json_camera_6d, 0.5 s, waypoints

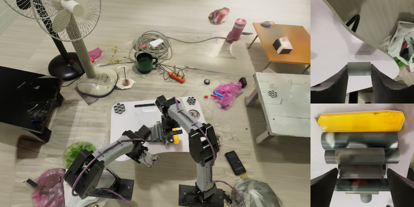R 66 151 996, 19 53 83, 11 83 -55, 79. L -129 269 960, 1 52 85, -52 73 -44, 34. Camera 985, 2 -55 -84
{"right": {"position": [0.066, 0.151, 0.996], "rotation": [0.976, -0.192, -0.099, 0.106, 0.826, -0.554], "gripper": 0.079}, "left": {"position": [-0.129, 0.269, 0.960], "rotation": [0.857, 0.434, -0.277, -0.515, 0.734, -0.443], "gripper": 0.034}}

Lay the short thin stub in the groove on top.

{"right": {"position": [0.097, 0.114, 0.947], "rotation": [0.984, -0.178, -0.015, 0.155, 0.891, -0.427], "gripper": 0.087}, "left": {"position": [-0.109, 0.236, 0.930], "rotation": [0.904, 0.335, -0.266, -0.421, 0.809, -0.411], "gripper": 0.000}}
